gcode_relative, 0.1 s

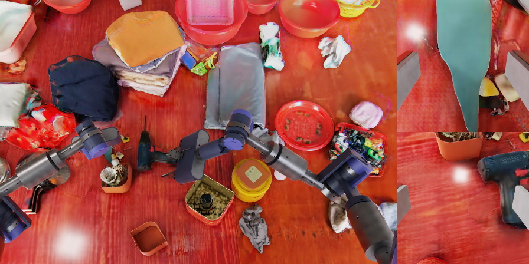R 431 73 205, 12 63 -76, 98 -19 -1, 74. L 577 337 50, 24 7 -97, 26 -96 -1, 61. Camera -20 -24 1284, 47 0 -88, -3 -100 -1

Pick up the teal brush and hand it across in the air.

T2 G91 G1 X0.7 Y1.0 Z-6.8 A0.0 B0.1 C0.2 S60.7
